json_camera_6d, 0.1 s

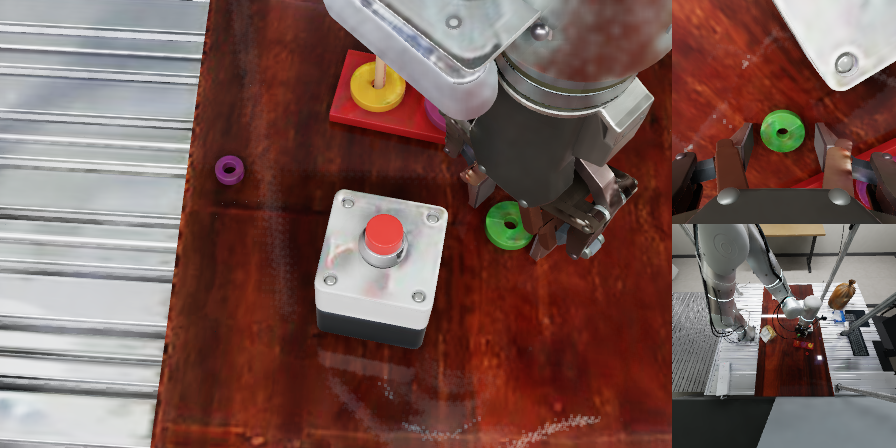R 119 -5 606, 5 40 91, -70 -64 32, 49. Camera 552, 0 -45 -89
{"arm": {"position": [0.119, -0.005, 0.606], "rotation": [-0.715, 0.653, -0.249, -0.697, -0.641, 0.322], "gripper": 0.049}}

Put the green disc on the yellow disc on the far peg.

{"arm": {"position": [0.120, -0.005, 0.606], "rotation": [-0.716, 0.652, -0.251, -0.697, -0.642, 0.320], "gripper": 0.007}}
